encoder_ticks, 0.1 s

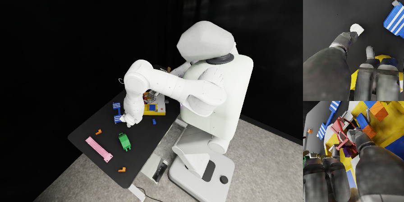R joints 64 -34 -5 73 120 -28 -26, 461 0 83, 83 50 -25, 51 -86 -3, 30, tips -46 -77 197, -45 -117 199, -24 -79 96, -4 -83 91, 16 -88 80. L joints 118 -16 -92 95 -116 -32 -31, 433 254 74, 39 30 -87, 58 -81 -2, 30, tips -45 75 197, -44 114 197, -25 76 100, -5 79 94, 14 83 85. Camera -22 656 935, 36 -57 -74, -84 -54 0
2776,1666,1988,2875,3414,1734,1755,30,-46,-77,197,-45,-117,199,-24,-79,96,-4,-83,91,16,-88,80,3393,1864,1002,3132,723,1688,1692,30,-45,75,197,-44,114,197,-25,76,100,-5,79,94,14,83,85

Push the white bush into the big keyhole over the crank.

2776,1666,1988,2875,3414,1734,1755,15,-46,-76,197,-45,-117,199,-24,-79,96,-4,-83,91,16,-88,80,3392,1860,1003,3135,710,1688,1688,31,-45,75,197,-44,114,197,-25,76,100,-5,79,94,14,83,85
